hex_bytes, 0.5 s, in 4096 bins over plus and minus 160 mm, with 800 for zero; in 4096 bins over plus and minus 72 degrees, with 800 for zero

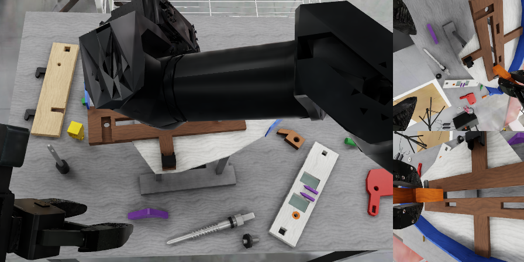R 92 638 342, 52 85 7, -14 0 99, 24. L -67 641 136, 68 69 24, 73 -57 -38, 101. Camera 867, 8 91 40, 100 -8 0

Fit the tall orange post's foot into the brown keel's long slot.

7AF80F8297FC7F5800FFF800800800800800800000
